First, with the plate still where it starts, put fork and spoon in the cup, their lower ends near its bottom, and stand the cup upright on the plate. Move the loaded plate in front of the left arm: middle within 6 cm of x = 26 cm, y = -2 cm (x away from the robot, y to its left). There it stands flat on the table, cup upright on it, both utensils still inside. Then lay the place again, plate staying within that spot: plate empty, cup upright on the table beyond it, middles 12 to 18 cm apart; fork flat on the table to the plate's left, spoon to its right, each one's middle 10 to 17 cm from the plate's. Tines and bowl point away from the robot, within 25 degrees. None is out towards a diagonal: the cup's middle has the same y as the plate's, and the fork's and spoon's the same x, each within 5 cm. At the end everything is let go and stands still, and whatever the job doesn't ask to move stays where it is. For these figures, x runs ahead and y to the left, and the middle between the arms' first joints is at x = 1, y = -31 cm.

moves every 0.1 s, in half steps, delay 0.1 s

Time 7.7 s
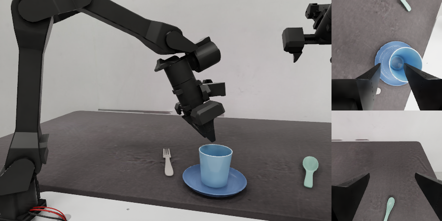C512 R600501407517562577598499479086 L528547382543590502519492402042

L495474497
L498486498
L500494500
hold
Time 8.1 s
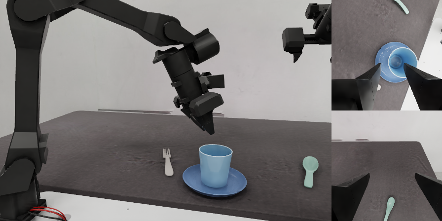C512 R600501407517562577598499479086 L527543382543590502519492402042

hold
L498500502498496500500
L494506513494486503500
L489514528491474508500
L481522542486460513500
L475528551484450515500
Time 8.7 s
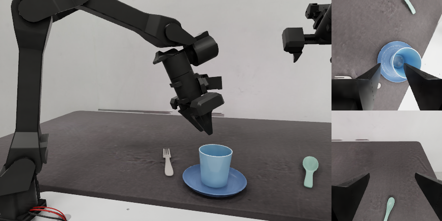C512 R600501407517562577598499479086 L525544386540592503531489406042

L468532559481440518500
L463536564481434520500
L457538565481430520500
L453538564481428520500
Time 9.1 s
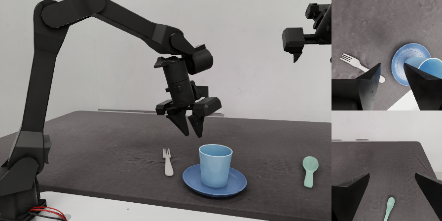C512 R600501407517562577598499479086 L519551398526596505569485429042

L452536562483428519500
L450532558485430519500
L450530550489434516500
L455526541491442516500
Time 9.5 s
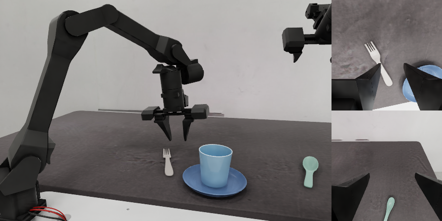C512 R600501407517562577598499479086 L509558410510599503596491472042

L461522534492452514500
L472518524494466509500
L483510515497478507500
L495502505498492502500
